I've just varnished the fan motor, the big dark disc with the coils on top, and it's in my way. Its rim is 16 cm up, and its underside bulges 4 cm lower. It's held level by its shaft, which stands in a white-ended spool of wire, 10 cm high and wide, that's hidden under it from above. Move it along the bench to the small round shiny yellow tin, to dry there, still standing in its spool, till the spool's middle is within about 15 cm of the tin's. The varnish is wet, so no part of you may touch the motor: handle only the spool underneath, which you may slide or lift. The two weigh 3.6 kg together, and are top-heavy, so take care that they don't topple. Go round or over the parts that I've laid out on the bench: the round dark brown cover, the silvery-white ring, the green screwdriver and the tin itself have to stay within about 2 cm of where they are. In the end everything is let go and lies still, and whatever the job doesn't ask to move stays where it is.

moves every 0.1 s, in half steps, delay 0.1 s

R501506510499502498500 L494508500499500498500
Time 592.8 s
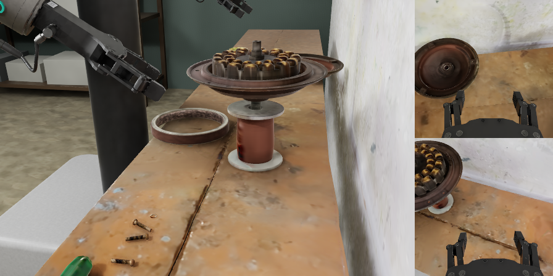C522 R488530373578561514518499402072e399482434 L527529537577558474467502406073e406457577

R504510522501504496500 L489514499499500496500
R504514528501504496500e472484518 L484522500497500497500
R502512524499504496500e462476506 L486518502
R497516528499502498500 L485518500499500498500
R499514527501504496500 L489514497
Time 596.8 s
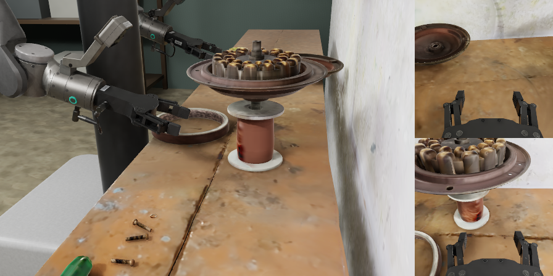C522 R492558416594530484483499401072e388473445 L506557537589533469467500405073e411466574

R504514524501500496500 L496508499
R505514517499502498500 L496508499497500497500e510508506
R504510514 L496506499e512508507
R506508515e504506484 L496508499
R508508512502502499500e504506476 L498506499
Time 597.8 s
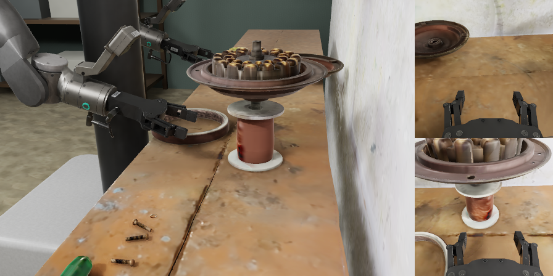C522 R495562423594528482482500402072e391476442 L504560537590530469468500405073e413469573

R507504509e505504480 L499504498
R507504511 L498504499e510506506
R505504509 L498504499499500498500e510506508
R505504509 L497504497
R507504511 L499504498
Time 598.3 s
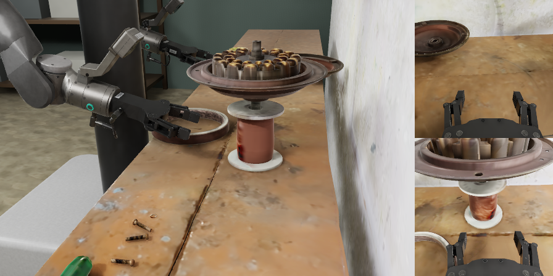C522 R496563424594529482482500402072e392477440 L503561537591529470468500405073e414470573

R507504511499500498500e507506488 L499504498499500498500
R505504509e508506485 L499504498
R504504507
R503502503
hold
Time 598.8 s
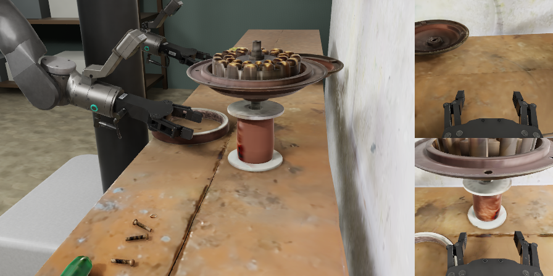C522 R497564426594528482482500402072e393478439 L503562537591528470468501405073e415471573

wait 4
R512500499
R524500496
R529498494
R530498496500498500500
R526498497
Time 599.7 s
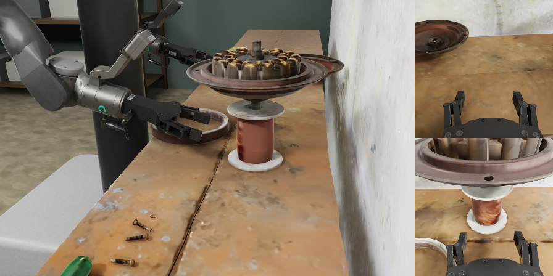C522 R502565425594528483482500402072e395480438 L503562537591528470468500405073e415471573

R526496495
R528496496501498498500e514508482
R532496495e515510479
R530500496
R530500496500498500500
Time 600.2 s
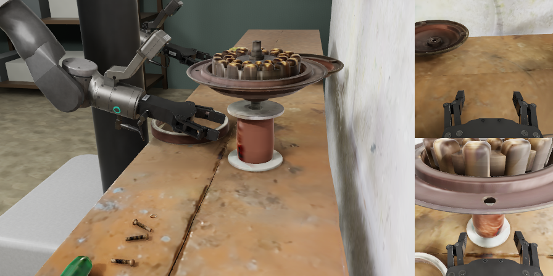C522 R509564424595527484483500401072e398482436 L503562537591528470468500405073e415471573

R522500496
R520498497
R520502497
R522500496
R520500499
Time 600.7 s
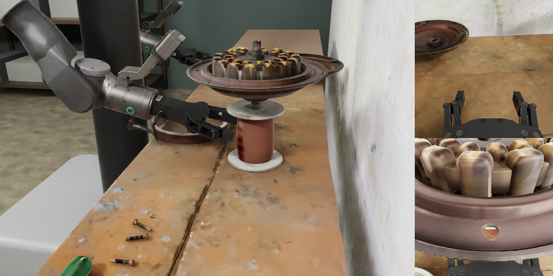C522 R514564423595527485484500401072e401483435 L503562537591528470468500405073e415471573

R518500499
R516500500
R515500500
R513500501
R513500501
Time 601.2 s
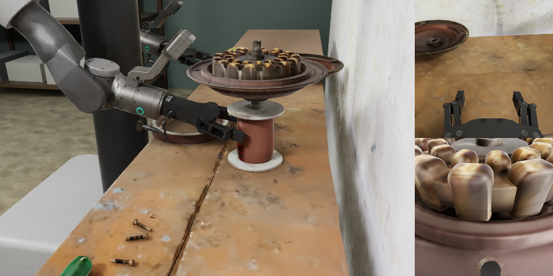C522 R518564422595527485484500401072e404485434 L503562537591528470468500405073e415471573

R509502502
R507500502
R507500502
R511500501
R511500501e508502490
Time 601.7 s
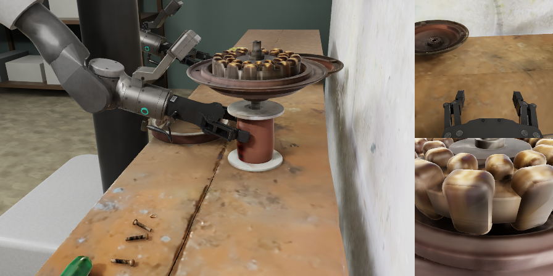C522 R520564422595527485484500401072e405485434 L503562537591528470468500405073e415471573

R511500501e507502488
R508500500
R510500499
R508502498
R510502497
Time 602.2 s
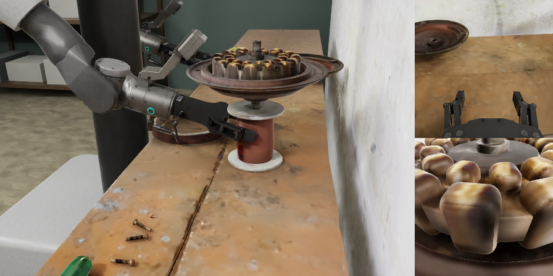C522 R523564422595527485484500401072e407486433 L503562537591528470468500405073e415471573

R508502500
R509500502
R505500503500500500477
R501500502500500500477
R499500502501500502485
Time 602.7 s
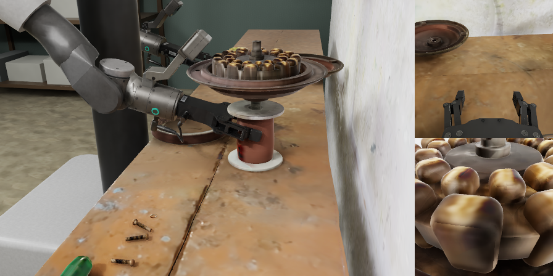C522 R524564422595527485484500401063e408486432 L503562537591528470468500405073e415471573

R500502500501500502487
R500500500500500500487
R500500500500500500487
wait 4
R502500508
R504500515
R509502526
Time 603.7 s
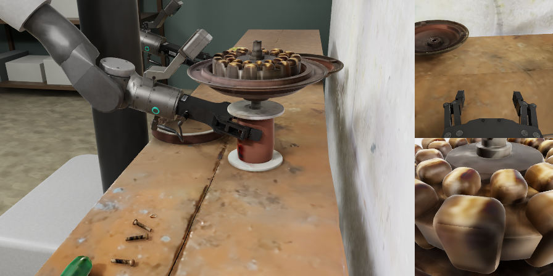C522 R524564422595527484484499401063e408486433 L503562537591528470468500405073e415471573

R512502536
R511502539
R511502547502494499490
R512502553502494499490
R514502558504494501490
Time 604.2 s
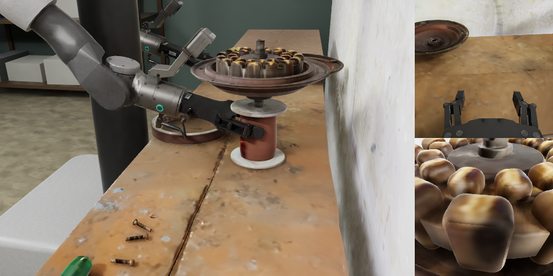C522 R526564424595527482481498402063e409487435 L503562537591528470468500405073e415471573

R510502553504494501490e506502500
R510502551502492499490e507502496
R510500551500492500490
R510502553502492499490
R511502557504492501490
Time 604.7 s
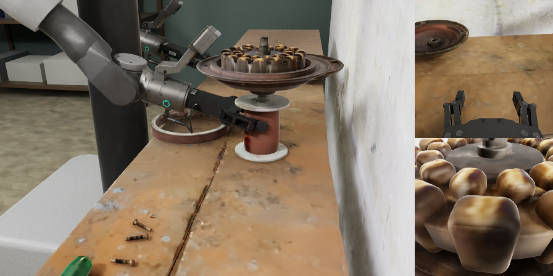C522 R529564431595527482482499402063e411488436 L503562537591528470468500405073e415471573

R509500547502494501490
R507500548502494499490
R508500552502492499490e509504493
R510502558502490499490e510504491
R510500559502488499490
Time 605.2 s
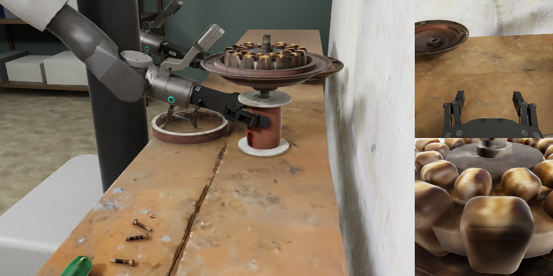C522 R530564437595528484483499401063e412488437 L503562537591528470468500405073e415471573

R500500500500500500490
R500500500
hold
hold
hold
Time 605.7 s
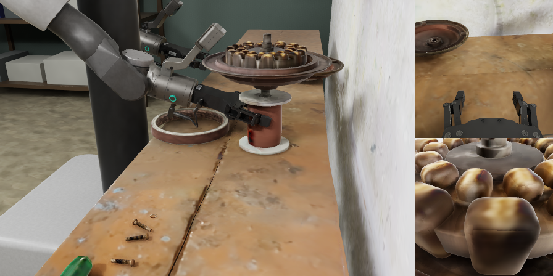C522 R530564438595528484483499401063e412488437 L503562537591528470468500405073e415471573

hold
R501498502499500498490
R502498506501498498490
R503498512
R505498517499494498490
R506498523499492498490e508502485
R508500531502490499490e510502483
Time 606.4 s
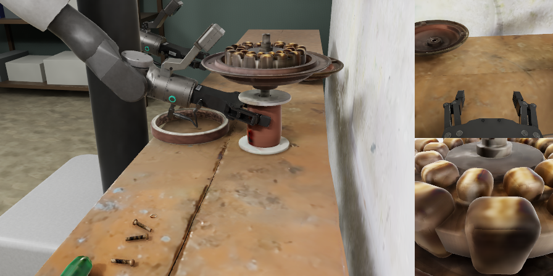C522 R530564438595527484484499401063e413489437 L503562537591528470468500405073e415471573

R511500539502488499490
R510498545502488499490
R509498549502486499490
R510500551502486499490
R509500554502486499490
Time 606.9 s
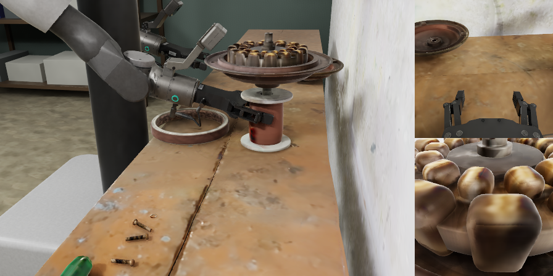C522 R532564441596527488488499401063e414489435 L503562537591528470468500405073e415471573

R509500554502486499490
R507500554502486499490
R506500552502488501490
R506500552502488501490e511502493
R507500554502486499490e512502491
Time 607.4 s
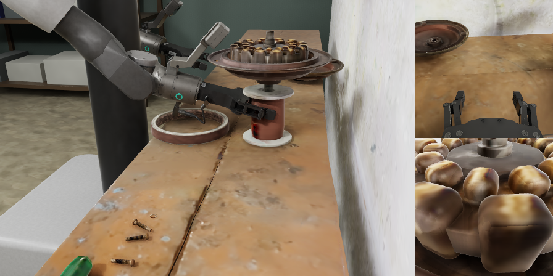C522 R533564447596527493493499400063e415489435 L503562537591528470468500405073e415471573

R504498553502486499490
R503500547502488499490
R503500547502488499490
R504500553502486501490
R503500555502486501490
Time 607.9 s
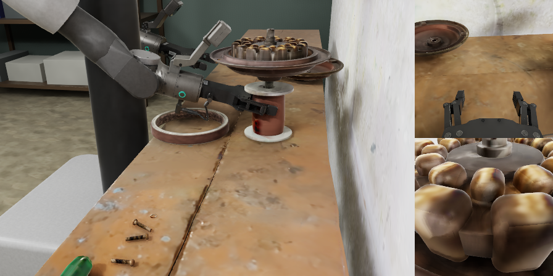C522 R534564453596527499499499400063e417490434 L503562537591528470468500405073e415471573

R501500556502486499490
R501500556502486499490
R500500554502486501490
R500500552502486501490e511502493
R498500552502486499490e511502493
